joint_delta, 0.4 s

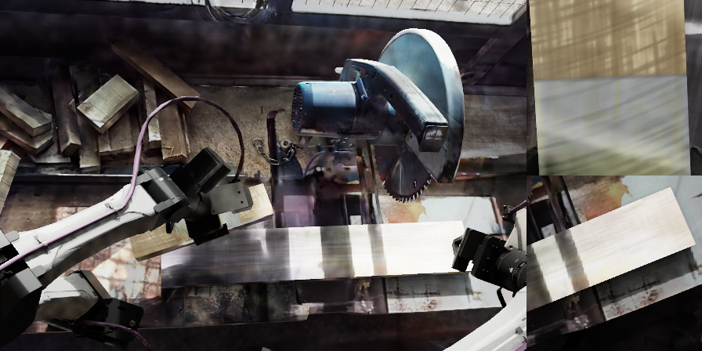R joints -41 88 102 -82 -17 -37, 275 -402 318, 47 0 -89, -1 -100 0, 90. L joints -30 77 49 -39 10 24, 246 58 130, 25 -34 -90, -82 -57 -1, 71. Camera -10 -6 968, 41 0 -91, 30 -95 13

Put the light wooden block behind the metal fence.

L558652617545422300460
